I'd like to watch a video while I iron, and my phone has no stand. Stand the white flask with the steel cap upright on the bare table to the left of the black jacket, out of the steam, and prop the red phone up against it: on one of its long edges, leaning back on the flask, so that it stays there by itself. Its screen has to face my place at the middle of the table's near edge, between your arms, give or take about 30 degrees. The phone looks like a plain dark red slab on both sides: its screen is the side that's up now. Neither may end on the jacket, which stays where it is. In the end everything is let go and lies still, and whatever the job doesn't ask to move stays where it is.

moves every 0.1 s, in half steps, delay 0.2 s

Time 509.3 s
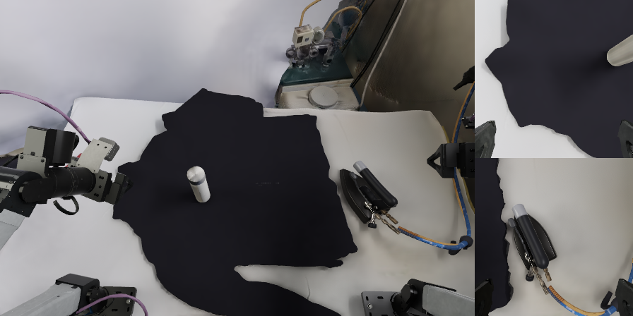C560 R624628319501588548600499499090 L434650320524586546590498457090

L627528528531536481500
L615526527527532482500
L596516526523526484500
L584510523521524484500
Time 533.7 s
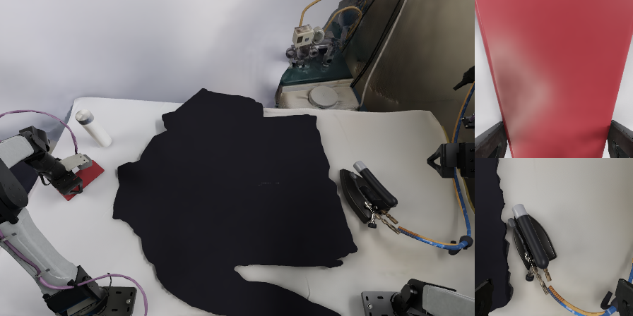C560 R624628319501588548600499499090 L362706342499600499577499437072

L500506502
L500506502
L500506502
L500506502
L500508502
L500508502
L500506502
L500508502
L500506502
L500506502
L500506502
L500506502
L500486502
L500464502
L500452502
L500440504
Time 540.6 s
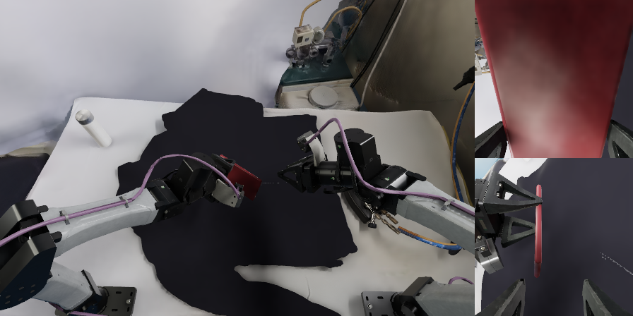C560 R533651326422554533561549562042 L501670336553560559466579450072

R490498499502496506500 L528460524517496485490
R490502497 L528460524517496485490
R492502499 L528462522515496485490
R494504498 L526464520515496485490
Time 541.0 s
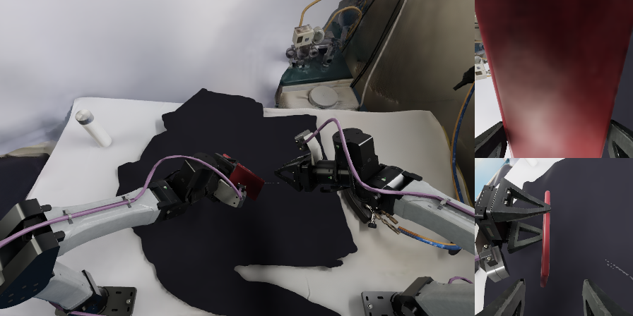C560 R532650327421551533559549564042 L502669336554559560466580451072

R494502498 L519468516511498487490
R496502498 L513474513509498489490
L507482509505498492490
L502490506504498496490
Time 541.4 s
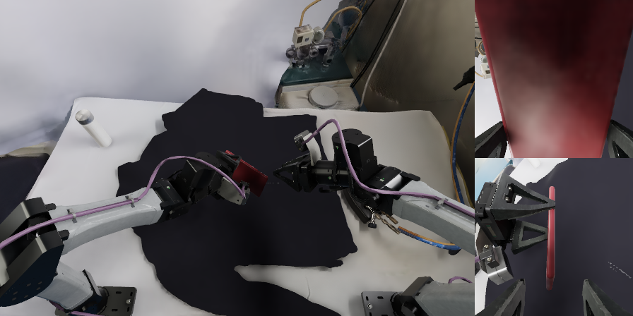C560 R531650326420550533558550564042 L504666338556554563470584455072

hold
hold
L500504498
L500504498
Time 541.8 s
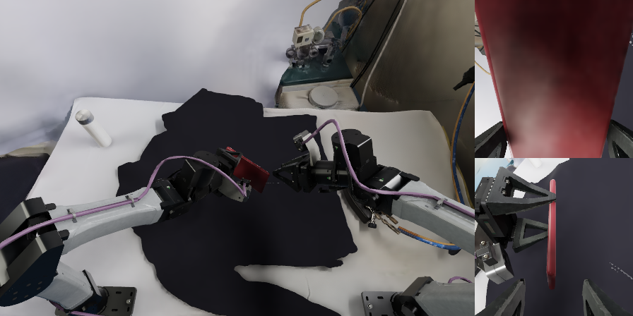C560 R531650326420550532557550565042 L505664339557551565472586457072

L500504498
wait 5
R490514497
R478528496500502500500
R460542497500502502494
R452548504502506504494
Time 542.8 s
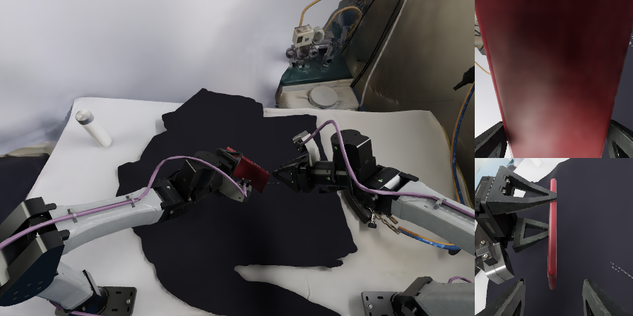C560 R530652325419551531557551565042 L505664339557551565472586457072

R451534518506508505495
R456518528508508505500
R465500533510508505500
R471488533510508505500
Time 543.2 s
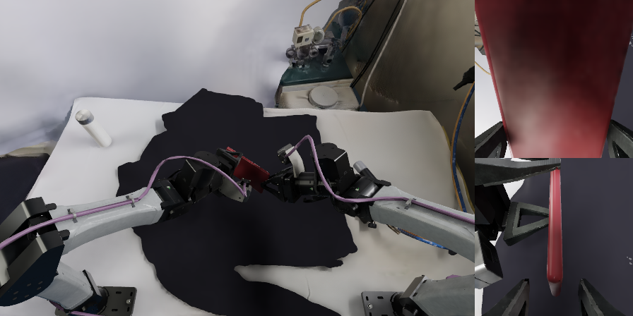C560 R522663323420552528557552564035 L505664339557551565472586457072

R478474530511506507489
R484466527511506507489
R490464525511506507494
R492468523510506505500
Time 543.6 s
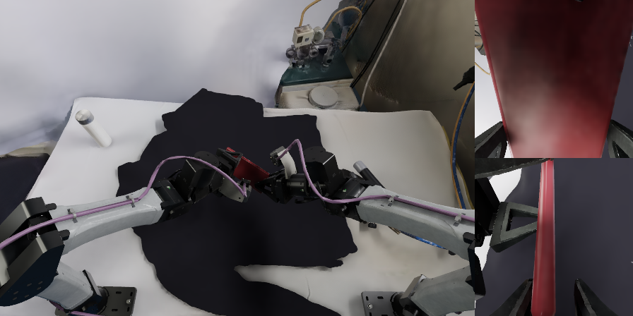C560 R520665325420552529557552563024 L505664339556552565472585456072

R492470521508504505500
R493472519508504505500
R493474517508504505476
R497486510504502502476
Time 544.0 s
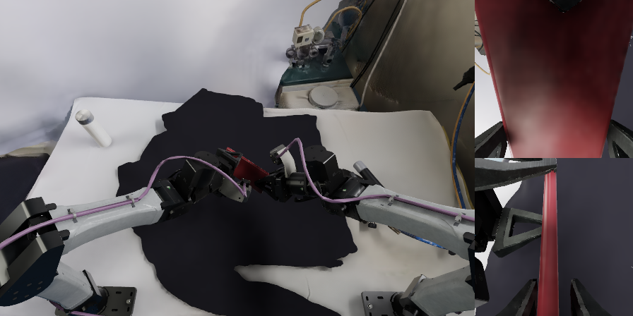C560 R519663326419551531557552564024 L505665339556552565472585456072

R498492506502502502492
R498492504502500502492
R498492504502500502492
R498492504 L500500500500500500519
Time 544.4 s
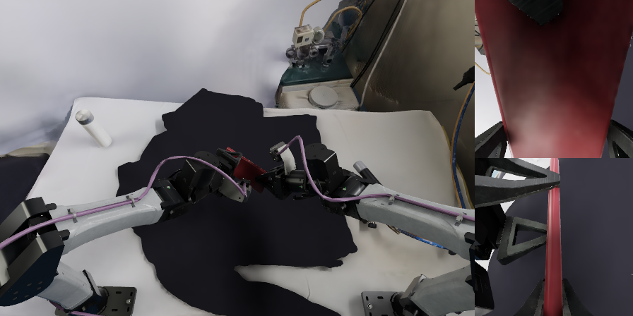C560 R519662327419550532557552564009 L505664339556552565472585456072

R498492504 L500500500500500500519
R498494504 L500500500500500500517
R498492502 L496508496
R498490500 L494512495
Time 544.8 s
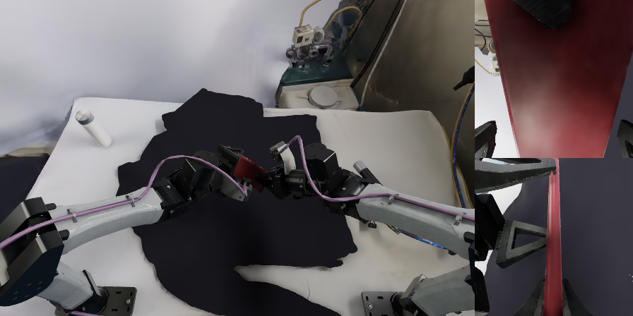C560 R519663327420550533558551563009 L506663339557550565473586457089

R498492500 L494514495
R498494498 L482502481
R498494498 L469492466
R492496501504490502492 L443470442494500502500
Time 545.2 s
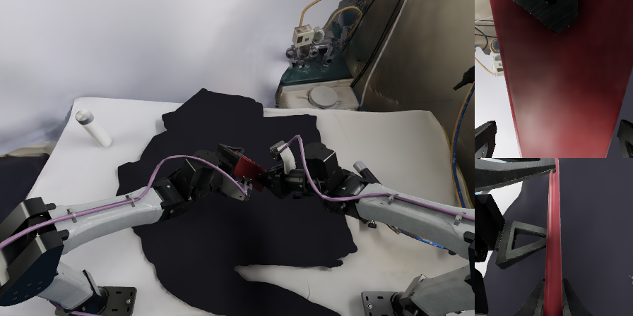C560 R519662327420550533558551563009 L506663339557550565473586457089

R488496503508482501492 L424448424492500499500
R476500506514464499492 L419452438475498492496
R471506510518452499492 L422474456457496487500
R467510509520442496492 L434510477441498487492
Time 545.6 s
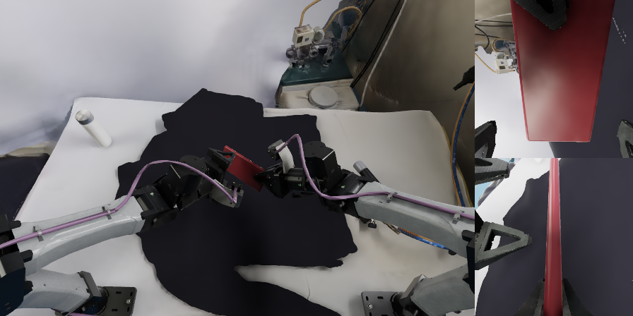C560 R516661328418548530554550568009 L497653331559548565477587457088

R464514501522434496492 L439530489431498488495
R465516493522430496492 L451520488430500482493
R467518489522428496492 L461506485432502475495
R474520482518434495492 L462506481432504473492
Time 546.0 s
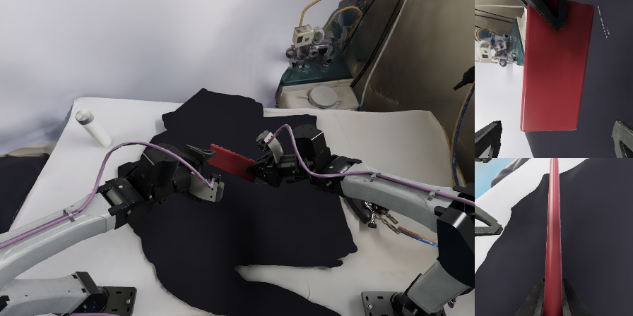C560 R510661334413546514534540585009 L487653332560559554486574434079

R482522477514438495492 L464508481430504474495
R490524473507448493492 L466510479428504474493
R496526470502454494492 L466512477426506474495
R504528470496464494492 L466510475426506474493
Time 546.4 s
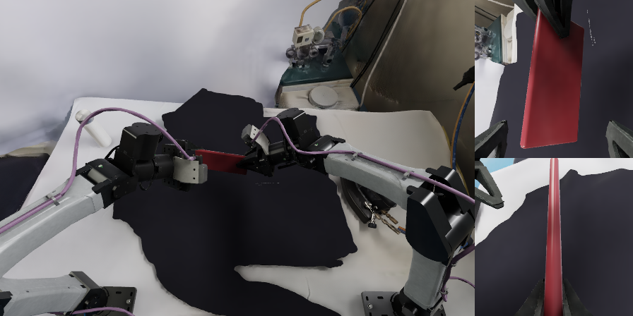C560 R504661337412547496510526596009 L479651334567563539498554416070

R506526469494470495492 L466506475427506472495
R512524469490480497492 L466502473427506472493
R512520471488484497492 L466500473427504470495
R512516471486488499492 L468496473429504470493
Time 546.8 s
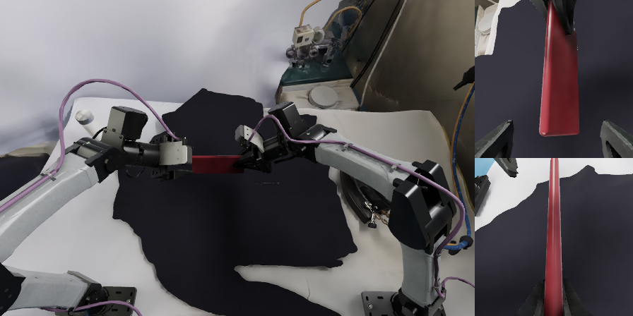C560 R502662337414550488499521598009 L473652336574564521505526404062

R510514475486490499492 L467496471431504469495
R508514477486492499492 L473494468435504471492
R506514479488494499492 L479492470442504473494
R505510486490496499492 L499496468452506476490
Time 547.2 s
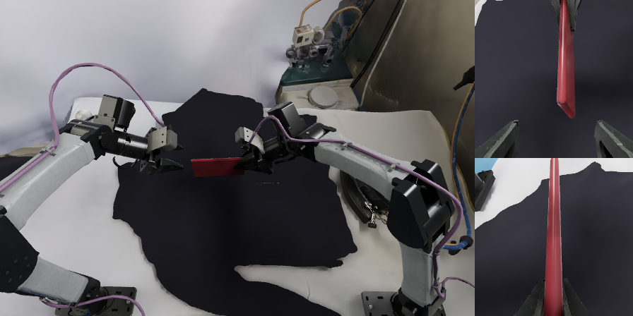C560 R503663336415550484496523597009 L467653338581559505509496401053

R503506490494498500492 L517502468462506479493
R502504494 L524506470473504484494
R502506498 L524504476481502488500
R502506500 L520504476483504489500
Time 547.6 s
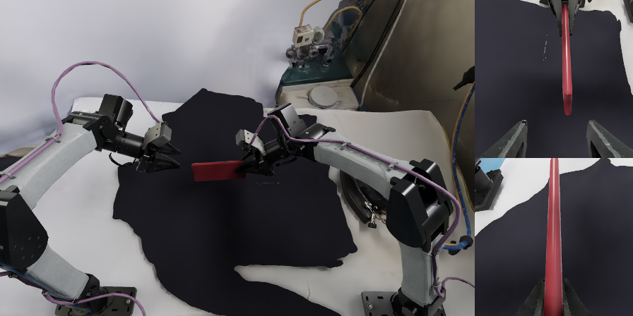C560 R503663334415549481494527596009 L467653337584554497509481402042

R502506500 L512506477485504491500
R502506500 L504504480485502491500
L502504480487502491500
L502506480487502493500
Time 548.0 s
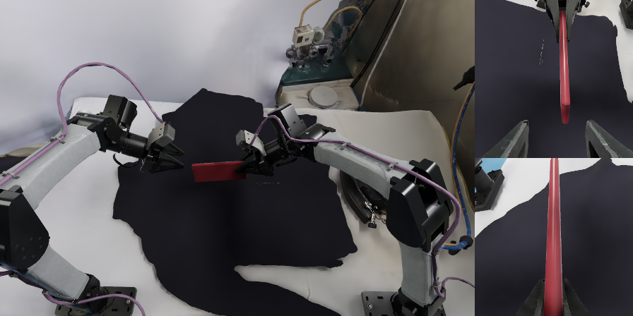C560 R504664334415549480494528596009 L469653337585552496508479403041

R498496504 L502504478487504493500
R498496502 L501502482490502495500
R498496502 L501502486492502495500
L499504490494502498500
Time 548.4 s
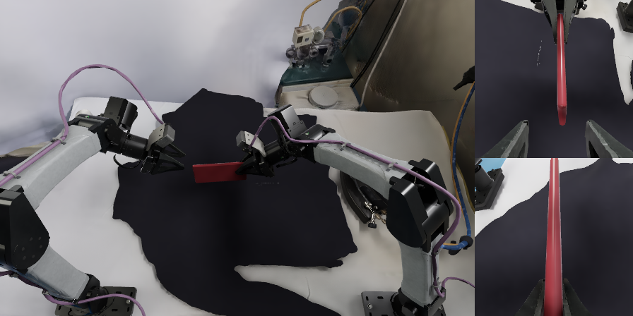C560 R504664334415549481494527596009 L469653335586550494507476403041

L498502496
hold
hold
L500498504
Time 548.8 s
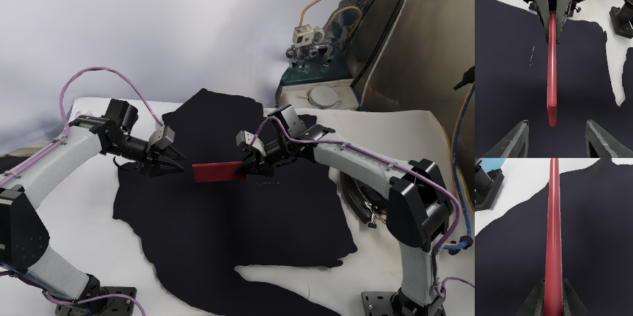C560 R504664334415549481494527596009 L469654333587549491506472404041

L500496504
L500496504
L500496506
L500496506
